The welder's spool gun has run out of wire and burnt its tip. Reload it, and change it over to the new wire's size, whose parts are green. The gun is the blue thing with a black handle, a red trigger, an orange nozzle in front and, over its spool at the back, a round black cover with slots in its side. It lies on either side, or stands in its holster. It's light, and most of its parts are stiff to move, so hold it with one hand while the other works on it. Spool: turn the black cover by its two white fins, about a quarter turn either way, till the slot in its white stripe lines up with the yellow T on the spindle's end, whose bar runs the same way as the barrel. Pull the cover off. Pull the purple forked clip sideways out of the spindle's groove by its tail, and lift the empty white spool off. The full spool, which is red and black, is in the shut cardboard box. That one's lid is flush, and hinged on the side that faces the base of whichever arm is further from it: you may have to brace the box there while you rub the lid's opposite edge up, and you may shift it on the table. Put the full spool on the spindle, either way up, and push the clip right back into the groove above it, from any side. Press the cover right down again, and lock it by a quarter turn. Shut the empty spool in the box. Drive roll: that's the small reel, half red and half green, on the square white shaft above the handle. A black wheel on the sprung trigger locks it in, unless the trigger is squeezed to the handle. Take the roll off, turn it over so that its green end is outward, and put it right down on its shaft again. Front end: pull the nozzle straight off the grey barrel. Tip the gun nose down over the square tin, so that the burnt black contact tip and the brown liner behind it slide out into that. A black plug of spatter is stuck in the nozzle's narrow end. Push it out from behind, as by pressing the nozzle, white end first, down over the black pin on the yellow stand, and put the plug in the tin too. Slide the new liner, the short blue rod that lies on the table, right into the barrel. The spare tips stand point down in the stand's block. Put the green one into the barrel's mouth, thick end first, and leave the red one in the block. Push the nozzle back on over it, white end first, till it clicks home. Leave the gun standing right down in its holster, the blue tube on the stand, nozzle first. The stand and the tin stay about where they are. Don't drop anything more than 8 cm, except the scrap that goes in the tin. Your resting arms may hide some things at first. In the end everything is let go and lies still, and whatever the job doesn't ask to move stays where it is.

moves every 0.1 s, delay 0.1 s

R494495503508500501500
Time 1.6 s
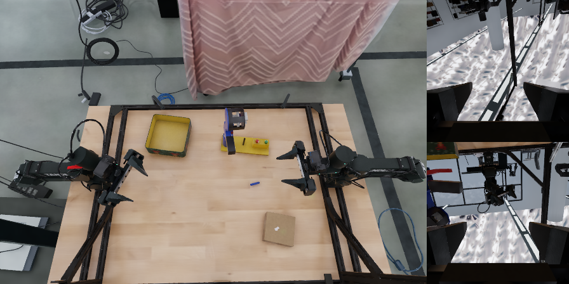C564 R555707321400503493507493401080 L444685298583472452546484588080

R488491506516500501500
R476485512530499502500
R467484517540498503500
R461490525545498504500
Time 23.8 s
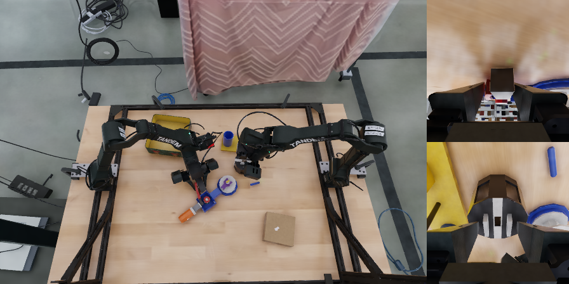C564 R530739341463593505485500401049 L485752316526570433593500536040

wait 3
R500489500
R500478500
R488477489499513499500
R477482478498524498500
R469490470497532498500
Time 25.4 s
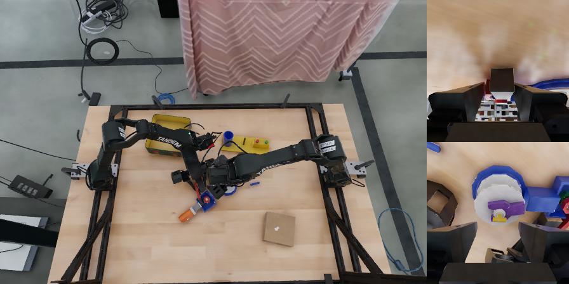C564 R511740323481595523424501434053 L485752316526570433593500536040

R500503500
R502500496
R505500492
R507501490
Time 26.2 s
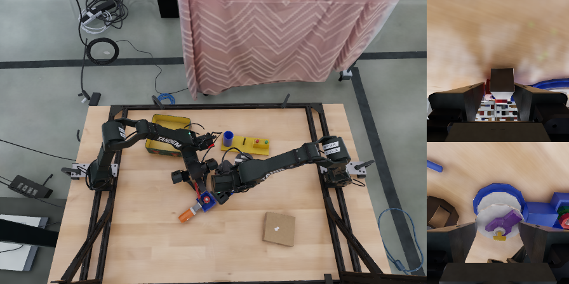C564 R515742318481595523425501434053 L485752316526570433593500536040

R512500498
R512500500
R511500502
R503500498499500500492
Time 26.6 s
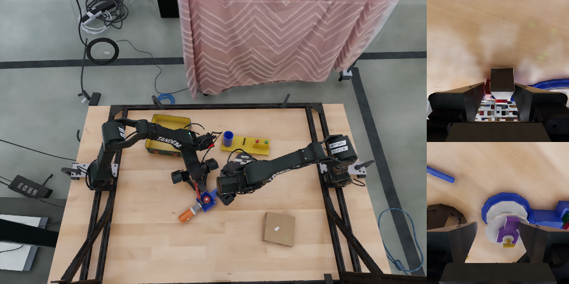C564 R519742318481595523424501434053 L485752316526570433593500536040

R495500493499500500492
R490500491500500500485
R490500491500500500489
R494500495500500500493
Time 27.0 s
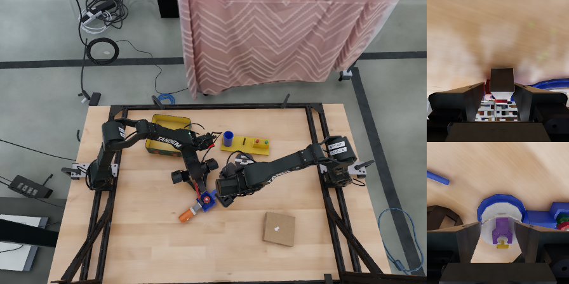C564 R517742315480595523425500434040 L485752316526570433593500536040

R498500498
hold
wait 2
R501501501500497500500
R501500501500493500500
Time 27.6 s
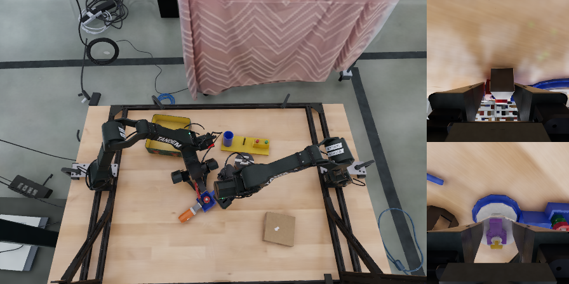C564 R517742315480595523425500434036 L485752316526570433593500536040

R501500501500494500464
R501500500500498500464
R501500500500500500477
R501499499500500500486
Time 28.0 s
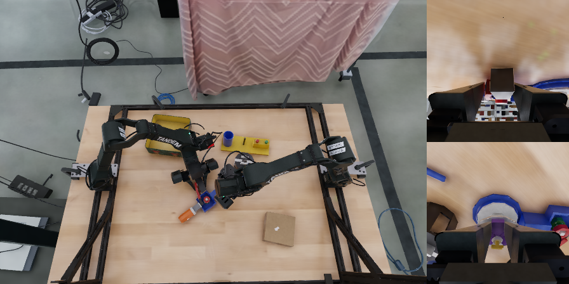C564 R517742315479595522429500430015 L485752316526570433593501536040

R500500499500500500486
R500500499500500500486
hold
R504500495
R509500490
R512500487
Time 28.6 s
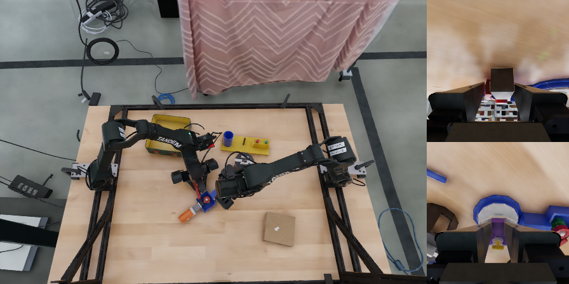C564 R518742314479595522429501430015 L485752316526570433593500536040

R514501485
R512497488
R510493490
R505494495
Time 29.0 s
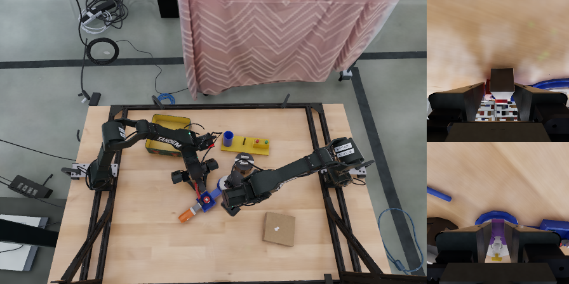C564 R523741309479595522429500430015 L485752316526570433593501536040

R501498499
hold
hold
hold
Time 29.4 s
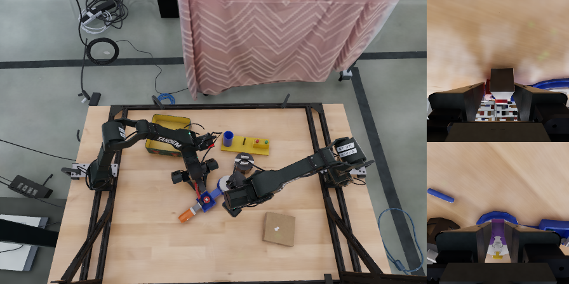C564 R524740308479595522428500430015 L485752316526570433593501536040

hold
R505497500500492499490
R510493501500483499490
R519494504500470497490
R525495504501461497490
R528502504501455497490
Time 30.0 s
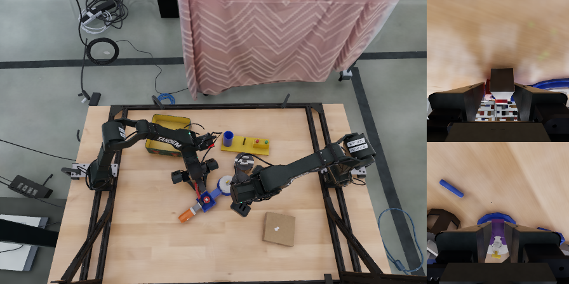C564 R529738309476596515452501412015 L485752316526570433593501536040

R529508503500455497490
R529515504500455497490
R529520504501455497490
R524525503501461498490
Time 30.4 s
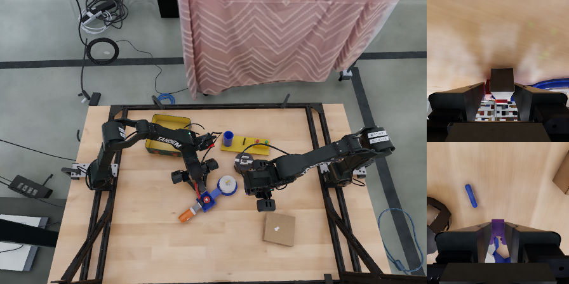C564 R540741311476597498513501401015 L485752316526570433593501536040

R521529502500468498490
R511525501500482499490
R504521500500493499490
R500511500
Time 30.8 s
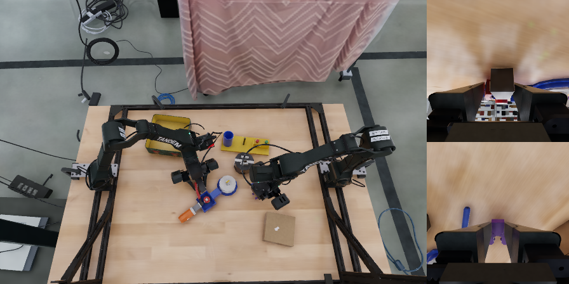C564 R546751312480597489549500413015 L485752316526570433593501536040

R501504500
R501500500500500500516
R501500500500500500516
R501500500500500500513
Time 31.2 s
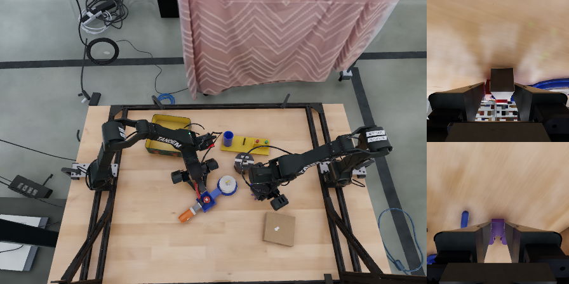C564 R546753312480597489549500413022 L485752316526570433593501536040

hold
hold
hold
R497490501500501500507
R495481501499502501507
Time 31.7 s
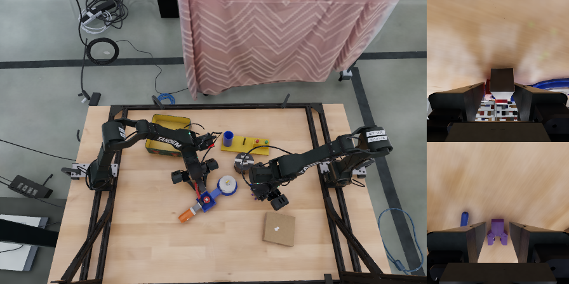C564 R546752312480597489549500413030 L485752316526570433593501536040

R477469505499506503521
R462463509499510504518
R448466512499513505527
R443474513498515505519
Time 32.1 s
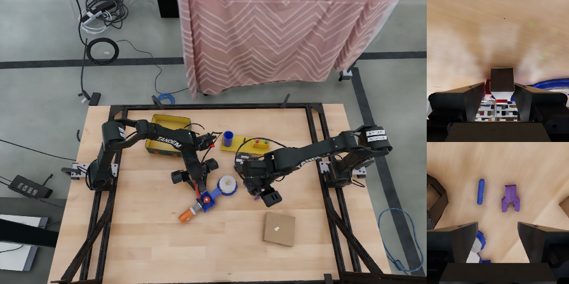C564 R536741314476596490540500408054 L485752316526570433593501536040

R444488513498515505521
R449500512499513505512
R467513507500508503507
R483520504500504501500
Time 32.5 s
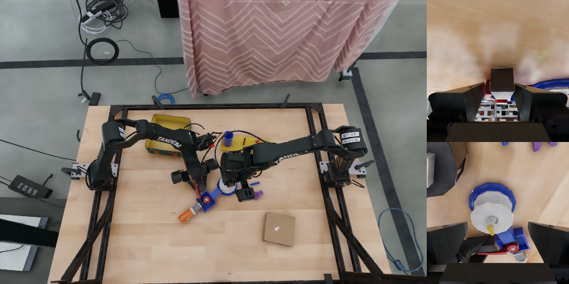C564 R515738318468595494522501402078 L485752316526570433593501536040

R494521501
R498518501
R500510500500500500460
R501504499500500500460
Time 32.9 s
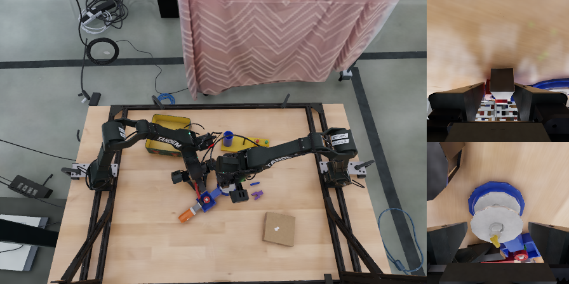C564 R512745319468595495520501402072 L485752316526570433593501536040

R499499499500500501460
R499499500500500500460
R500500500500500500460
R500500500500500500460
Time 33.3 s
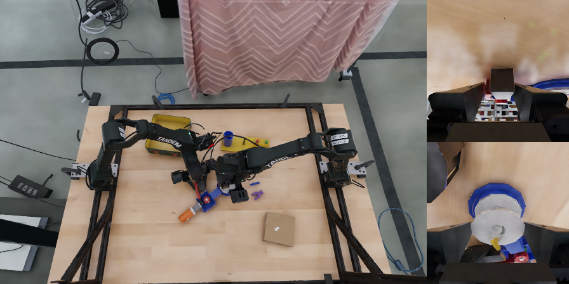C564 R512745319468595495520501402064 L485752316526570433593501536040

hold
hold
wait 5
R500491500
R500482499
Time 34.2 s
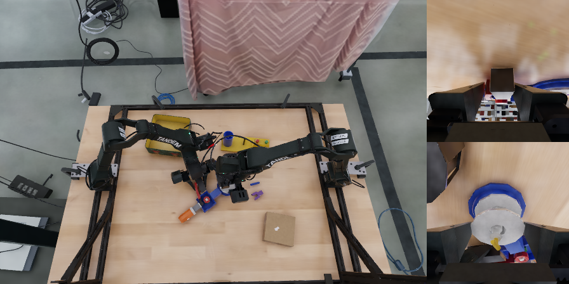C564 R512745319468595495520501402064 L485752316526570433593501536040

R500472500
R501466500
R501471500
R501478500
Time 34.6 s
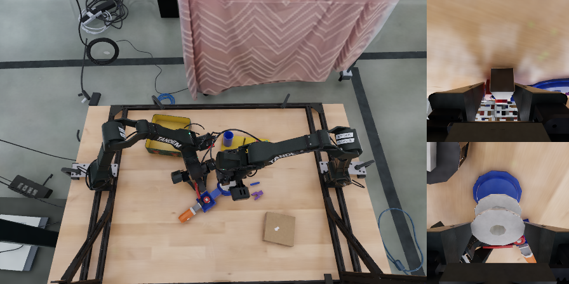C564 R512734319468595495520501402064 L485752316526570433593501536040

R500489500
R500496500
hold
hold
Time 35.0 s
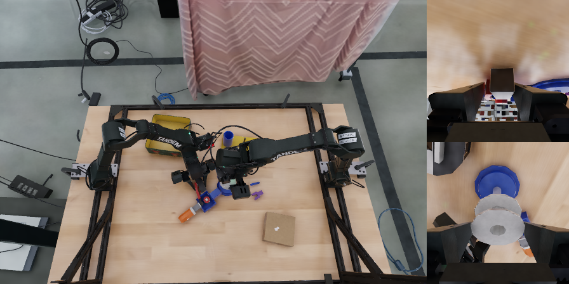C564 R512730319468595495520501402064 L485752316526570433593501536040

hold
R511498500
R523496500
R543500500
R556503499
R563511498499500499490
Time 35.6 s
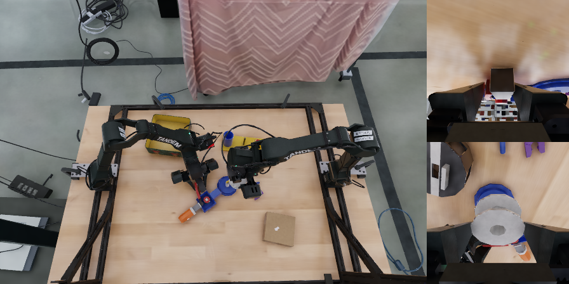C564 R524729319468595495520501402064 L485752316526570433593501536040

R563517498
R561525499
R558531499
R546532499
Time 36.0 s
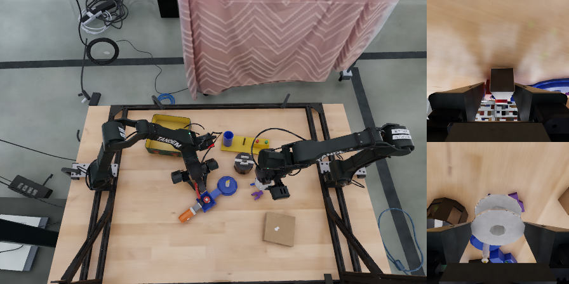C564 R549736319469595494520500402064 L485752316526570433593501536040

R533529499499500499490
R517523499
R506519499
R499509499
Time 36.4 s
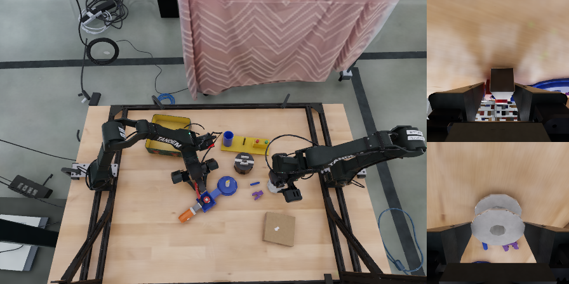C564 R561747319469595493520500402064 L485752316526570433593501536040

R500504500
R500500500500500500517
R500500500500500500517
R500500500500500500514
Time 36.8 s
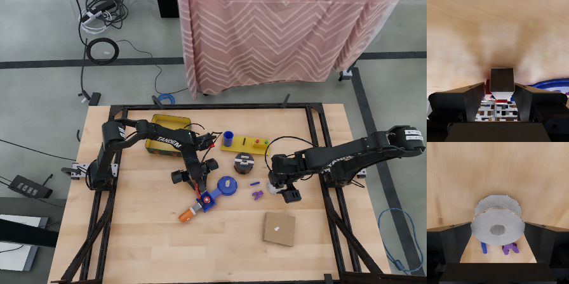C564 R561749319469595493520500402070 L485752316526570433593501536040

hold
hold
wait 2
R501489497501499501500
R501478495502497501500
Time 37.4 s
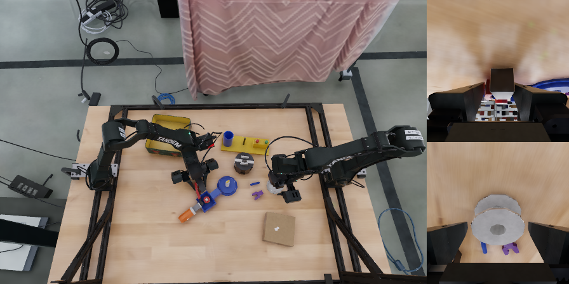C564 R561748319469595493520500402078 L485752316526570433593501536040

R503469475511484504500
R506467456520472506500
R508472446524465507500
R507478445524466507500
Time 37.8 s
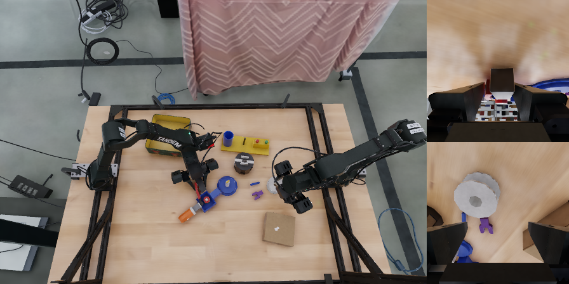C564 R563737307464593501545519413078 L485752316526570433593501536040

R508488445525465507500
R508492443525464508500
R507503448523467507500
R506510451521469506500
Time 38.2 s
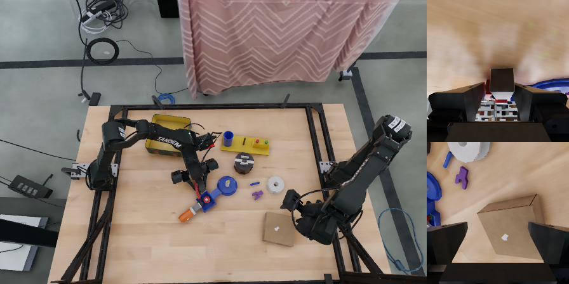C564 R566732285451586510575548456078 L485752316526570433593501536040

R503517471513482504500
R501519487506492502500
R499513498
R500504499
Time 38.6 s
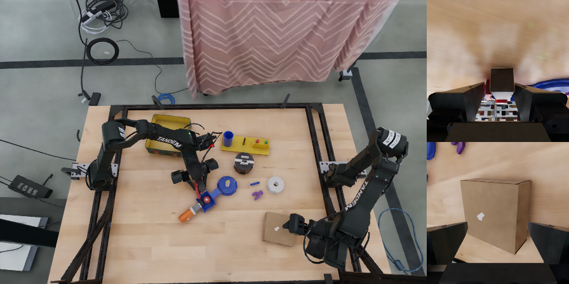C564 R568738275444582511580557482078 L485752316526570433593501536040

hold
hold
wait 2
R495500501
R491500502
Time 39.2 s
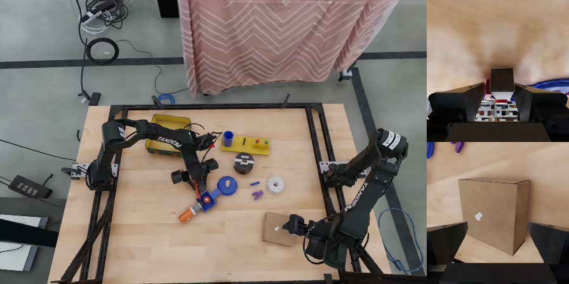C564 R567739275444582512580557483078 L485752316526570433593501536040

R490499503
R491498503
R493495501
R494491501
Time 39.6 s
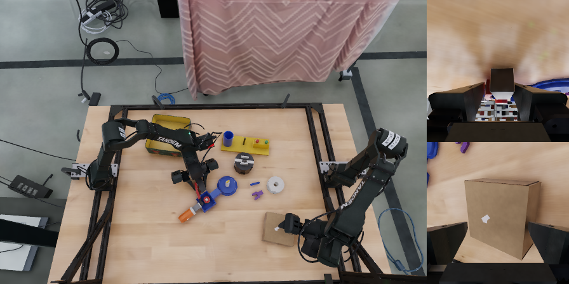C564 R564738276444582512580557483078 L485752316526570433593501536040

R496489501
R496489501
R497490501
R497490501
